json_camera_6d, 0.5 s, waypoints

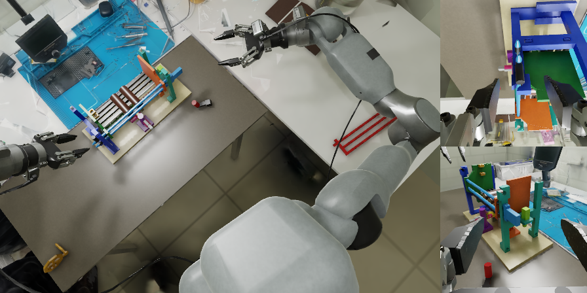R -5 -266 969, -97 19 14, -15 -95 26, 77. L -363 -8 900, 40 -20 89, -73 -66 18, 44. Camera 1074, 0 -26 -96
{"right": {"position": [-0.005, -0.266, 0.969], "rotation": [-0.184, -0.231, -0.955, -0.149, -0.954, 0.259], "gripper": 0.077}, "left": {"position": [-0.363, -0.008, 0.900], "rotation": [-0.549, 0.728, 0.411, -0.732, -0.656, 0.183], "gripper": 0.044}}

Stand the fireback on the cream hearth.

{"right": {"position": [0.085, -0.319, 1.004], "rotation": [-0.451, -0.098, -0.887, 0.017, -0.995, 0.101], "gripper": 0.070}, "left": {"position": [-0.375, -0.014, 0.887], "rotation": [-0.056, 0.852, 0.521, -0.947, -0.210, 0.242], "gripper": 0.080}}
